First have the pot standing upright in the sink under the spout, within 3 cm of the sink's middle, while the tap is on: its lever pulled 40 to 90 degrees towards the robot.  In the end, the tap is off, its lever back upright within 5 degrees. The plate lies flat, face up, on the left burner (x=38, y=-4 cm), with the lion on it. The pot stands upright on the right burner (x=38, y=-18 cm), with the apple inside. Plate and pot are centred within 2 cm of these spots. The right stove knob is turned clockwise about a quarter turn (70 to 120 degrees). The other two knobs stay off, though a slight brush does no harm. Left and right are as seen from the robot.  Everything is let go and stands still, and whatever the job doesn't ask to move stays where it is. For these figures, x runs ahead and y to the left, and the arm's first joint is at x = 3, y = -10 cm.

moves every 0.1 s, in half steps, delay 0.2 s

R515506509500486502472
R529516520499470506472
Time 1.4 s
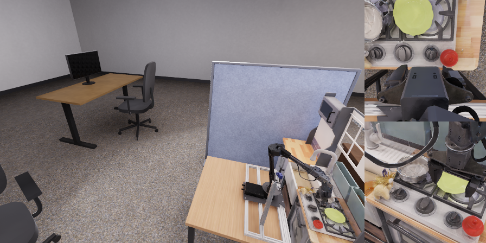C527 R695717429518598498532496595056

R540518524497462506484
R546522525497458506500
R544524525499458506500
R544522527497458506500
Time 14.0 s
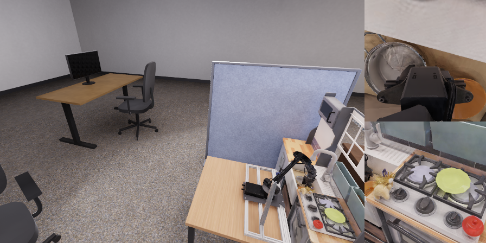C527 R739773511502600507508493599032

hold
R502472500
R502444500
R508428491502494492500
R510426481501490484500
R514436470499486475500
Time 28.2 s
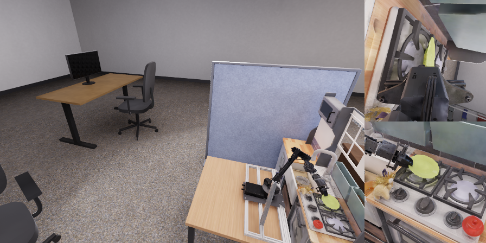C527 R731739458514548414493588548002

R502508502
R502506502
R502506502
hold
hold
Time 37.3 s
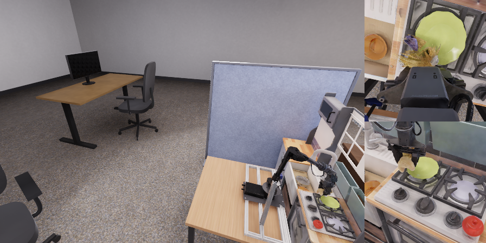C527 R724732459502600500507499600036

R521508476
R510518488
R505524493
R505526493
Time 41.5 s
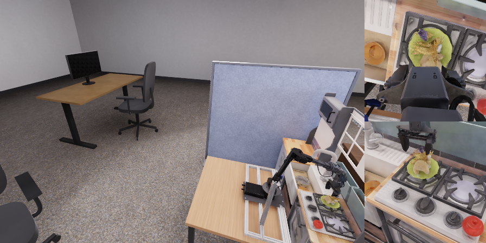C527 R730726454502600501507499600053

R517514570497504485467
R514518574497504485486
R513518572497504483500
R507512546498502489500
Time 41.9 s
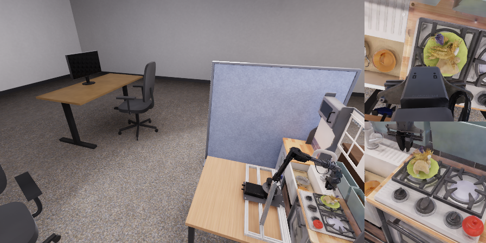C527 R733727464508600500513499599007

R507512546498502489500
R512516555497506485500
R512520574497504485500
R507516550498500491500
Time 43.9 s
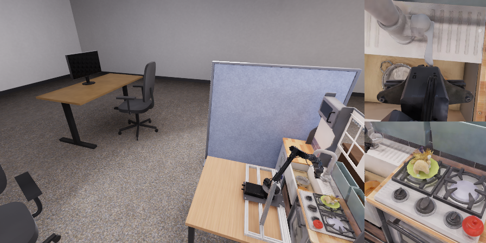C527 R746742502532594494524498597003

R521472486
R523474484
R525476484
R528480483
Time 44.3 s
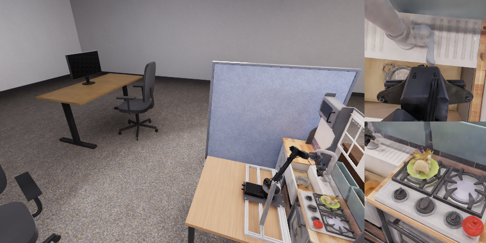C527 R749737501532595494523499597003

R530482483
R523492484
R517498485
R515500487
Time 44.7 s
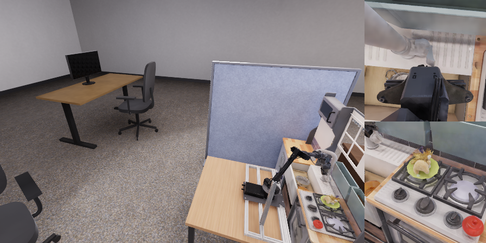C527 R754732500533594494523498597003

R515500487
R514500489
R508502489
R504502491
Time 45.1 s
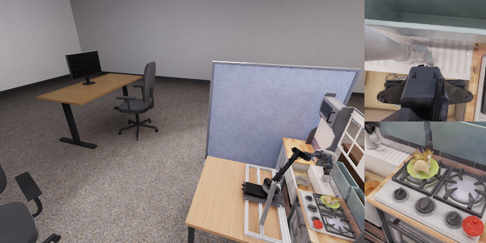C527 R757731499533594494523498597003

R502504490
R502504492
R502504492
R502504490
R501504494
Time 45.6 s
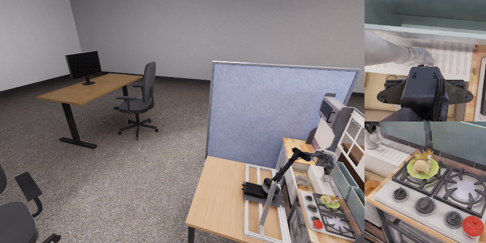C527 R758731498533594494523498597003

R501502496
hold
hold
hold
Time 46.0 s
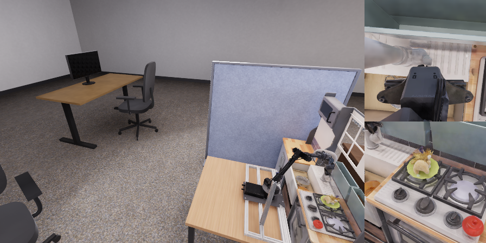C527 R758731497532594494524498597003

R482508507499500504525
R463516513500498508525
R447526522502494513514
R440530527504494513500
R449524531504492509500
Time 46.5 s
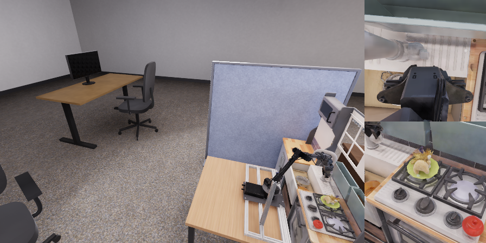C527 R754734497527596493524500597027

R461536535502492511500
R469550535504492511500
R473550534504492511500
R478562530502494513500
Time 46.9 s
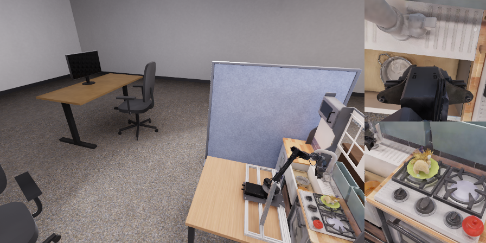C527 R745740501519598496521499598027

R486562530502492511500
R488560528502492511500
R492536521501494504500
R498524522502494502500
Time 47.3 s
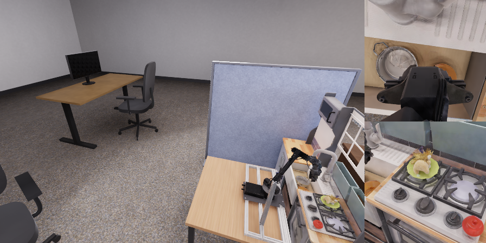C527 R741753505508600498518501598027

R498526522504494503500
R496528520
R497524518502496502500
R499516518
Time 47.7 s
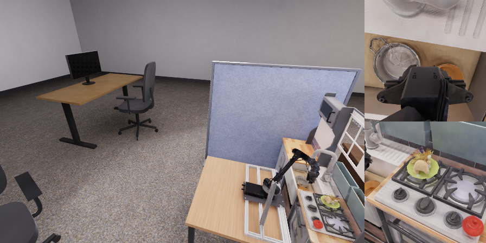C527 R740759507504600499516500599027

R499514518502496500500
R497514516
R499514516502496502500
R499514516
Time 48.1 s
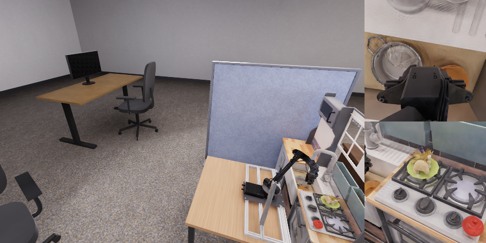C527 R739762508502600500516500599027

R497510514
R498504512
R500500512
R500498510
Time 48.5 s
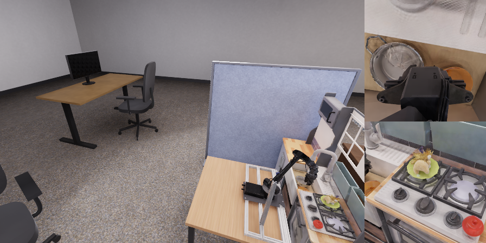C527 R739765509501600500515500599027

R500500510
R500500510
R498498508
R499500504
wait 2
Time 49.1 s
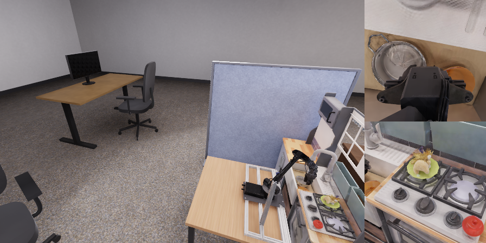C527 R739765510501600500514500599027

hold
R500510502
R498524502
R496520499
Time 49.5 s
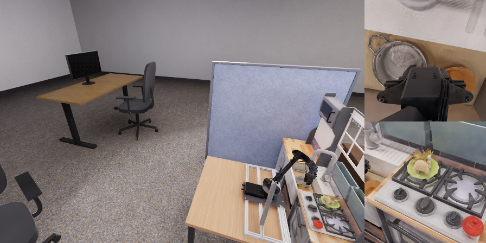C527 R739765511502600500514499599027

R496520499
R498518500
R496522499
R496520499
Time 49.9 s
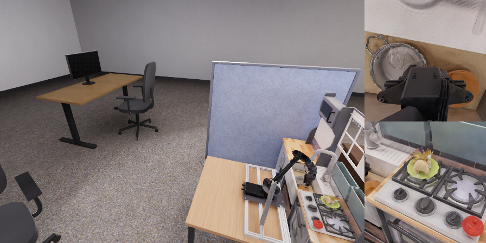C527 R739768511502600501514499599027

R498518500
R498518500
R498516500
R500510500
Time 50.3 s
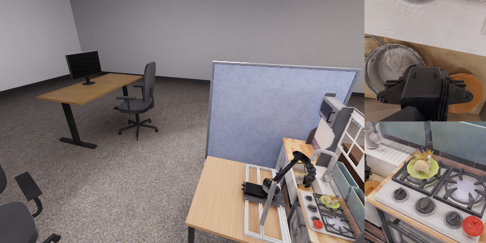C527 R739772511501600500514500599027

hold
hold
hold
hold
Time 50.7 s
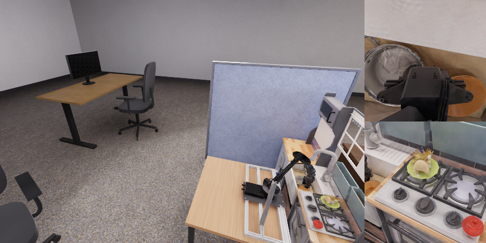C527 R739774510501600500514500599027

R500500502500500500473
R500500500500500500473
R500500500500500500486
R498502498500500502493
R496504497500500502493
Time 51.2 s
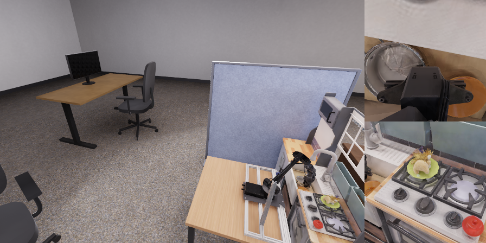C527 R739773511502600501513499599008

R496504497498500502493
R496480497
R498458498
R493428493
R490400490
R495428493
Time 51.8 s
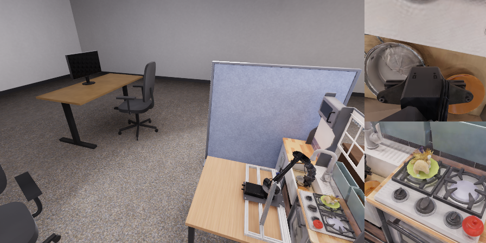C527 R739770511501600501513499599008

R501468496
R499490494
R497496493
R501496496
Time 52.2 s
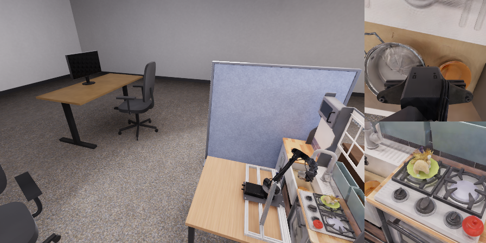C527 R738759511503600502513498599008

R499496496
R498496498
hold
hold
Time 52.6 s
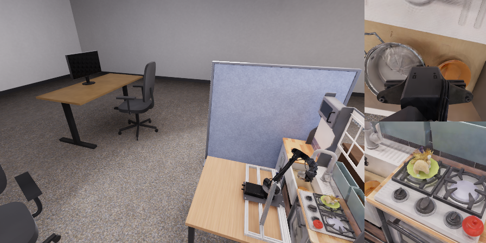C527 R738759510502600501513498599008

R496472489
R494446480
R491412472
R491392462
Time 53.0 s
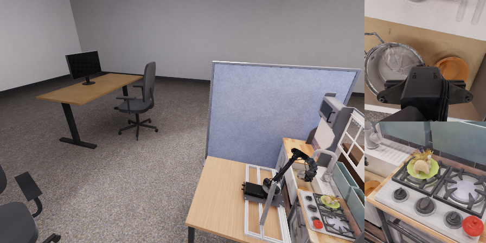C527 R736757510501600501513499599008

R489386451
R489386449
R483406431
R476424414503502496493
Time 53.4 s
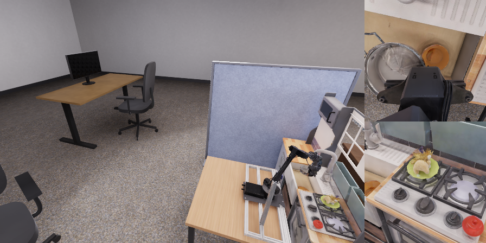C527 R733737503501600501512499599008

R477456410
R481478417503504496493
R480490425
R487492451
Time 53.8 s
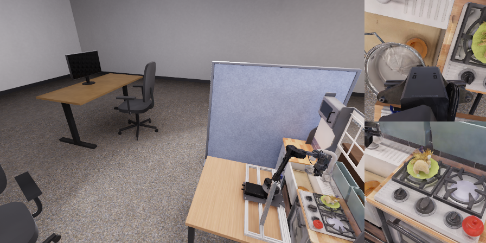C527 R728725487502600501512499599008

R491492449503504496493
R485498440
R484496426503506496493
R491496449503506496493
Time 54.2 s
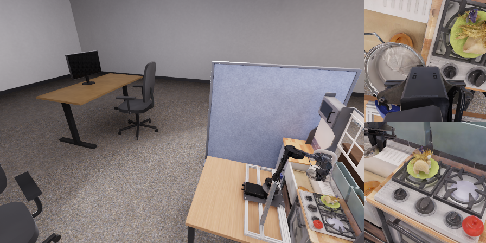C527 R724724475500600501511499599008

R491496449503504494493
R487498439503502494493
R484496424503506496493
R492498448503504496493
